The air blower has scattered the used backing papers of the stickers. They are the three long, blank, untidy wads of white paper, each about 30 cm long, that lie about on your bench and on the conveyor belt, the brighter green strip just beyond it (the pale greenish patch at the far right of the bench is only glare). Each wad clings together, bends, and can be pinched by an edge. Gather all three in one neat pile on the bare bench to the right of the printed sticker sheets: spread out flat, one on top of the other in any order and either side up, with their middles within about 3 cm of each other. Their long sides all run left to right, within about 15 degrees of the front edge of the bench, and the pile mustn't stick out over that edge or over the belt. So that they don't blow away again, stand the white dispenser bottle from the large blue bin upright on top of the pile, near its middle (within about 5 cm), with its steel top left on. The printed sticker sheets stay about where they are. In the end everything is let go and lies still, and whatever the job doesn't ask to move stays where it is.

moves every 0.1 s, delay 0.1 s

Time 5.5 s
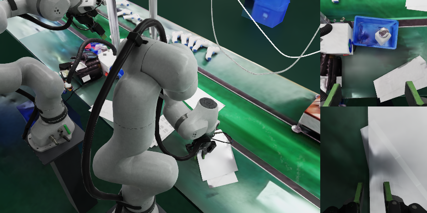C544 R547758429501600499599499515023e498599392 L429665541533589531569499427085e334618426

R499500498500500500481
R499500499500500500491
R498500499500500500491
R498500499500500500491
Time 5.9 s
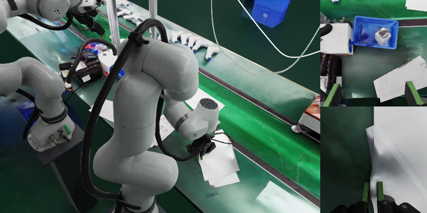C544 R547759429500600500599500515009e499599392 L429665541533589531569499427085e334618426

hold
hold
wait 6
R499493499
R499487499
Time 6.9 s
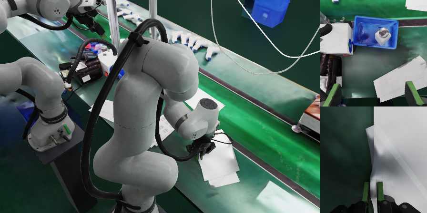C544 R547759429501600500599499515009e499599392 L429665541533589531569499427085e334618426

R500473497500497501491
R501459496501494501491
R503459486501481502491
R504464477502470503491
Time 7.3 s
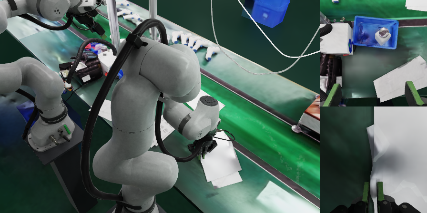C544 R549754427503600498598498522009e498597385 L429665541533589531569499427085e334618426

R506478469501461504491
R508491464501455504491
R508511470500463503491
R507527478499473502491
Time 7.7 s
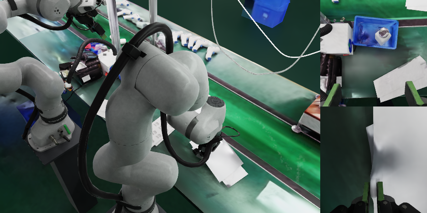C544 R552748419501600500584499555009e499594373 L429665541533589531569499427085e334618426

R506531489499484500491
R507531495498490499491
R507524499497494498491
R509515501497496498491
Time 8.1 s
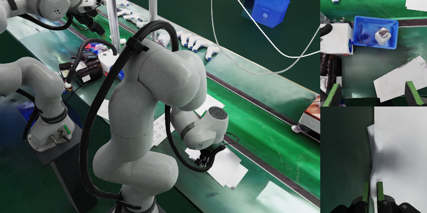C544 R551755415499600502574500568009e500595380 L429665541533589531569499427085e334618426

R511506503498498498530
R512501504500499499530
R511499505500500499529
R510499505501500500521
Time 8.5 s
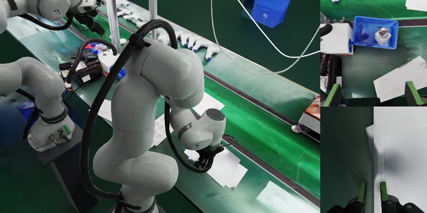C544 R551758414500600499572501569022e500597386 L429665541533589531569499427085e334618426

R508500504500500500512
R505501502
R502501500
R499501500
